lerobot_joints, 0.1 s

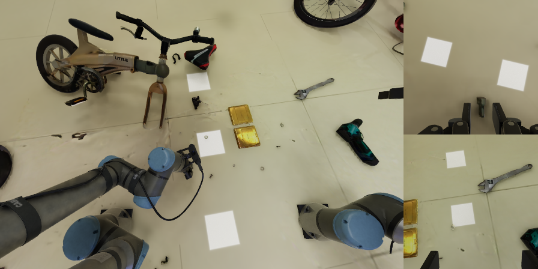R joints -72 -54 -111 -77 84 16, 375 -502 427, 49 2 -87, 1 -100 -2, 87. L joints -117 -91 -145 -22 81 39, 256 121 31, 10 -25 -96, -92 -38 0, 27. Camera 108 74 817, 37 -2 -93, -2 -100 1
{"right_j1.pos": -72.3, "right_j2.pos": -53.7, "right_j3.pos": -111.3, "right_j4.pos": -77.4, "right_j5.pos": 83.6, "right_j6.pos": 15.8, "right_grip.pos": 100, "left_j1.pos": -116.8, "left_j2.pos": -91.2, "left_j3.pos": -145.4, "left_j4.pos": -21.8, "left_j5.pos": 81.2, "left_j6.pos": 39.4, "left_grip.pos": 31}

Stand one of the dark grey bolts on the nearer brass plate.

{"right_j1.pos": -72.3, "right_j2.pos": -53.7, "right_j3.pos": -111.4, "right_j4.pos": -77.4, "right_j5.pos": 83.6, "right_j6.pos": 15.8, "right_grip.pos": 100, "left_j1.pos": -104.2, "left_j2.pos": -97.0, "left_j3.pos": -159.8, "left_j4.pos": 9.3, "left_j5.pos": 64.3, "left_j6.pos": 47.1, "left_grip.pos": 30}
